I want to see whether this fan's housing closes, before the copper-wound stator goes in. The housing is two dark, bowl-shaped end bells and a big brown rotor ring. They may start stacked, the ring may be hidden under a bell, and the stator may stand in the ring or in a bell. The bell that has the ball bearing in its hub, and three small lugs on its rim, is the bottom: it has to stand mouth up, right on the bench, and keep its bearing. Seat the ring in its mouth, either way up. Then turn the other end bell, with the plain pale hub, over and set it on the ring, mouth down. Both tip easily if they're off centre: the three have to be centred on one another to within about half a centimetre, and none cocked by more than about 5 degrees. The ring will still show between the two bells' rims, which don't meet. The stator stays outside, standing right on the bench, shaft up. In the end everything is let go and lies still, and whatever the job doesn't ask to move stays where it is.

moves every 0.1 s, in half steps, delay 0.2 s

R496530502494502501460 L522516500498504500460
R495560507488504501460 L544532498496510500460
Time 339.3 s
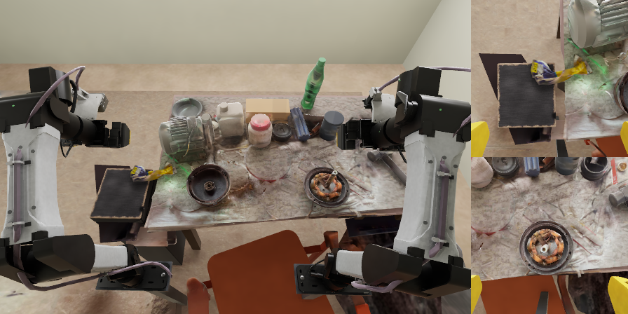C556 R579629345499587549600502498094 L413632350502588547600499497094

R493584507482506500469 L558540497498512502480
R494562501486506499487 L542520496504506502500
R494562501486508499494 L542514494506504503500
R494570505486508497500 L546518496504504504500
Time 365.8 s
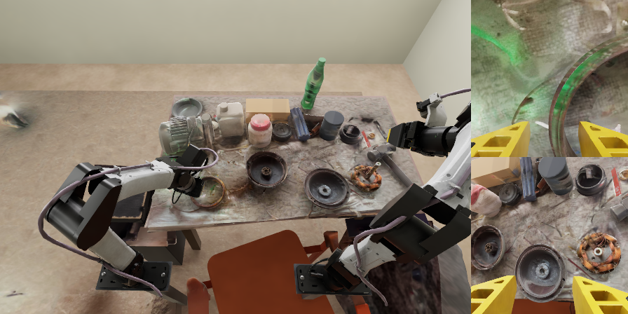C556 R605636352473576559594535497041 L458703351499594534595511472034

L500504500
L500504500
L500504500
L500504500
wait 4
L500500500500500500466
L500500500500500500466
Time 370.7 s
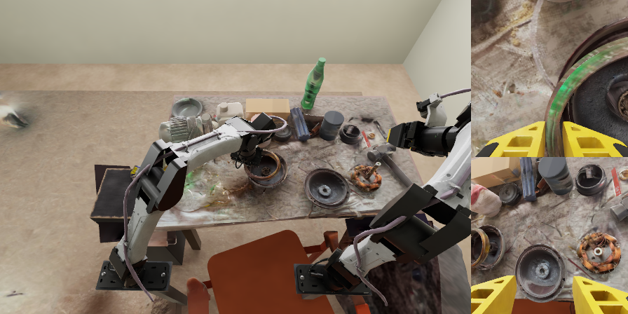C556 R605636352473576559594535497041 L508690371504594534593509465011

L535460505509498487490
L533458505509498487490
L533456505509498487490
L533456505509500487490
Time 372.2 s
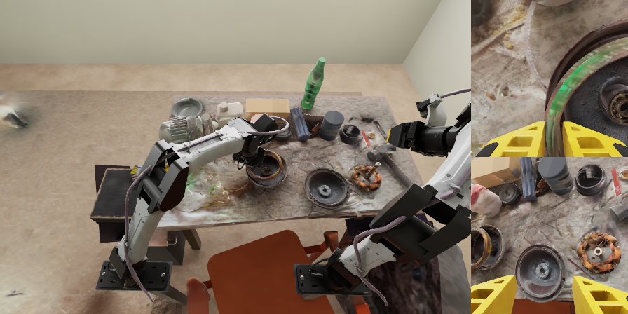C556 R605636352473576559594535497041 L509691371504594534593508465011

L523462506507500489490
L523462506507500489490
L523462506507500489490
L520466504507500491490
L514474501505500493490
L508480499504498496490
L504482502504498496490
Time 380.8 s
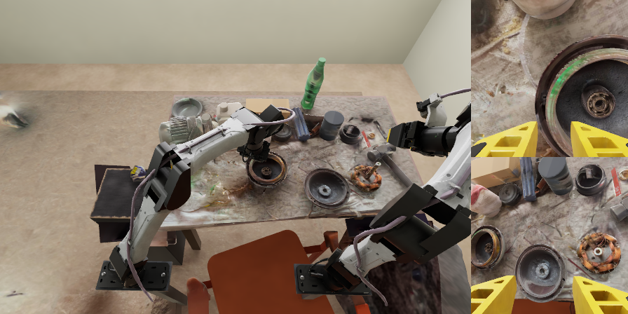C556 R605636352473576559594535497041 L515683371510594534595502469023

L536490433492476459500
L536490433492474457500
L534492433492474457500
L532496433492474459500
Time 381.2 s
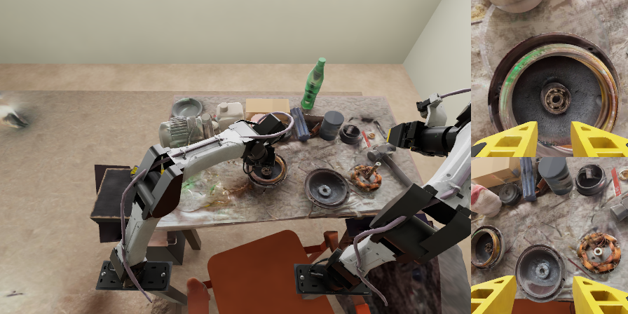C556 R605636352473576559594535497041 L523683364528589536596478480023

L530496435492474459500
L531498437492472459500
L529498437491472461500
L527500439491472461500
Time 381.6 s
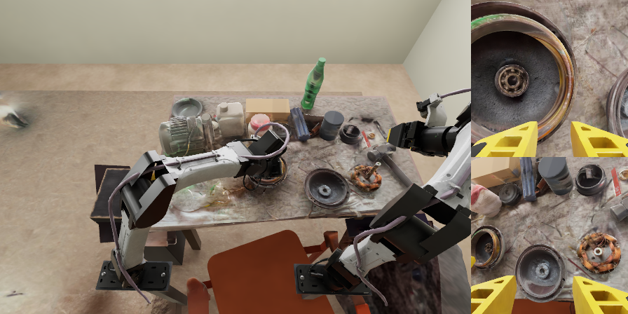C556 R605636352473576559594535497041 L531684355545580540589454491023

L525500444493472461500
L523500446495470460500
L522502450495468462500
L520502452495466462500
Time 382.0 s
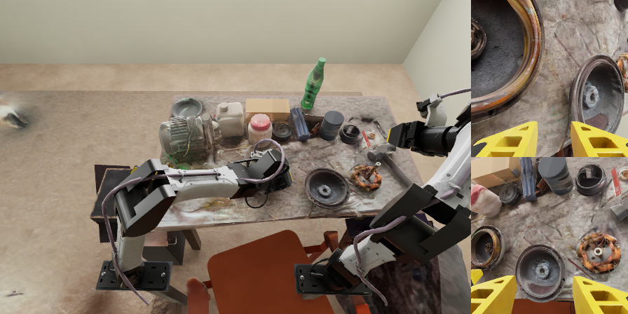C556 R605636352473576559594535497041 L539685345559567544574433502023

L520502454495466462500
L518508458495466464500
L515518463495468468500
L507534469494470476500
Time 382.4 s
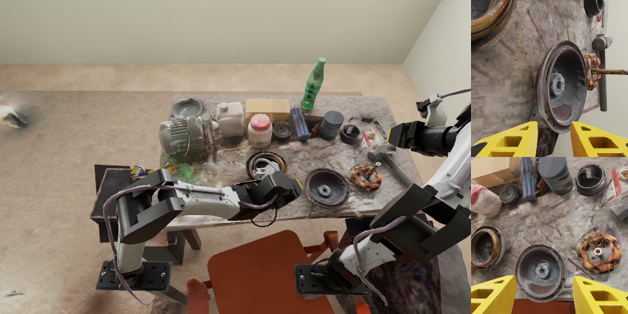C556 R605636352473576559594535497041 L547681336570550551552416511023

L500550476493472487500
L491550489496478496500
L491542493498480498500
L491536493500482498500
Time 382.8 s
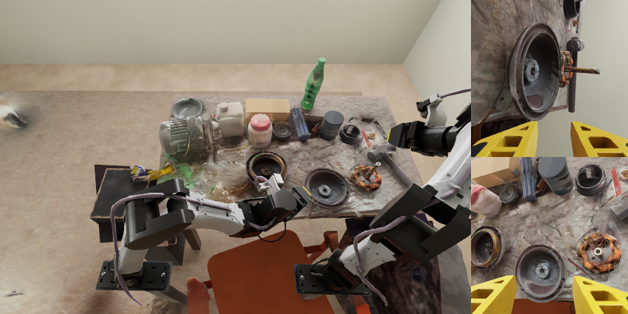C556 R605636352473576559594535497041 L551681331572539557536408518023

L495538488500484498500
L495540488500486500500
L495540488500488500500
L495538490500488500500
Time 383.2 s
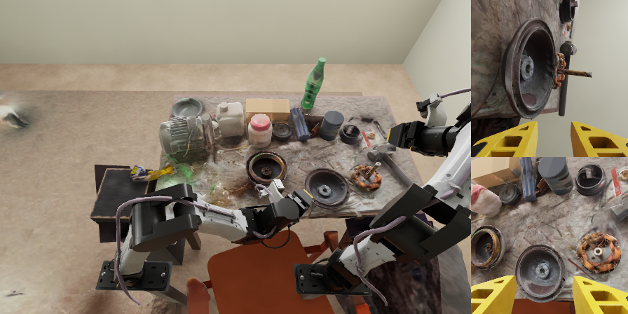C556 R605636352473576559594535497041 L553681329571534561527406521023

L495536490500488502500
L491536493501490506500
L490532499501492508500
L490528501503494508500
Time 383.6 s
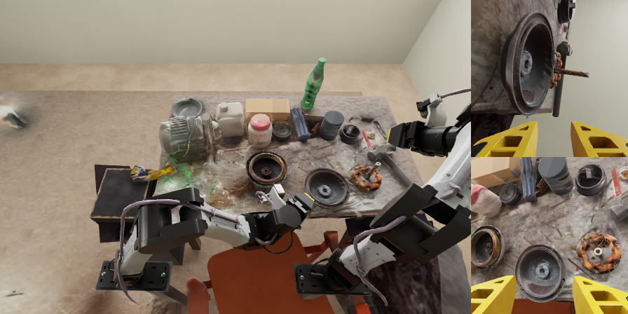C556 R605636352473576559594535497041 L554683328570532564522405522023

L490526501503496508500
L490528501503496510500
L490532499501496512500
L490532501501496512500
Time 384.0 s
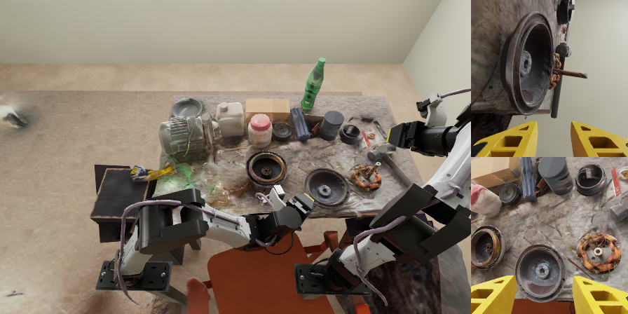C556 R605636352473576559594535497041 L554682328570531564521405522023

L490530499501496510500
L490532501503496512500
L490532501503496512500
L490532499503496512500
L490530499503496512500
L490532499503496512500
L490532499501498512500
L490532499501498512500
L492532499501498512500
L492532499501498512500
L492530499501498512500
L492530499501498512500
L492530499501498512500
L492530499501498512500
L492530499503498512500
L492526499503498510500
L494520499503498508500
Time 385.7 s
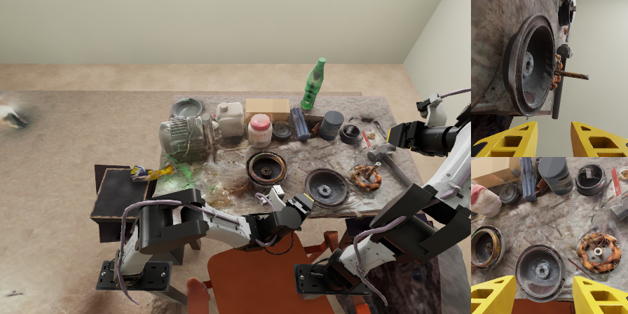C556 R605636352473576559594535497041 L554683328569532565522405523023

L494514499503498506500
L494514499503498506500
L506542503503500506500
L517562509503500506500
L519564508503500506500
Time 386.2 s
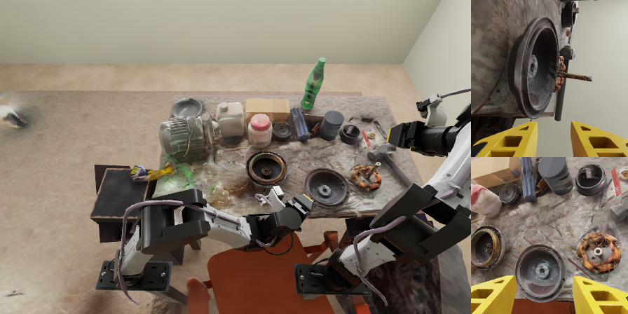C556 R605636352473576559594535497041 L553684328569532565522405523023

L525542514
L532516517
L534510519
L523510514
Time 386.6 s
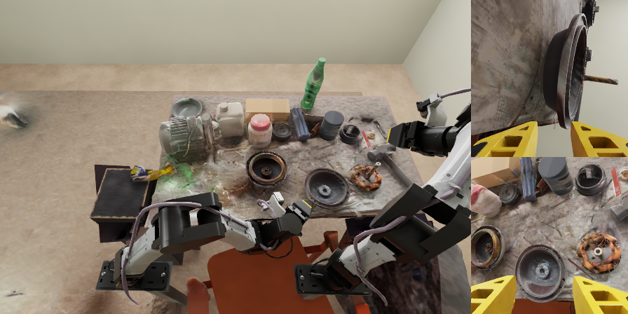C556 R605636352473576559594535497041 L556696329568535565526406523023

L520506518
L522498520
L522494524
L514496523
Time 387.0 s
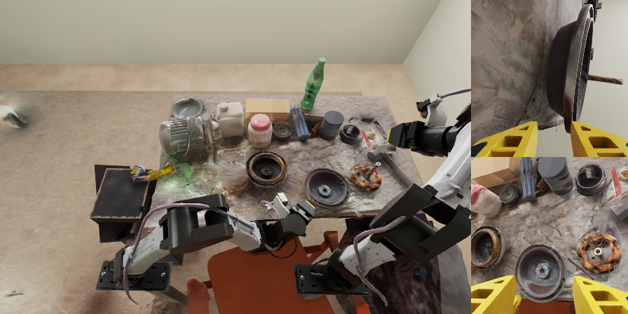C556 R605636352473576559594535497041 L559698329568534565525406523023

L512500523
L514502523
L516502525
L514504523
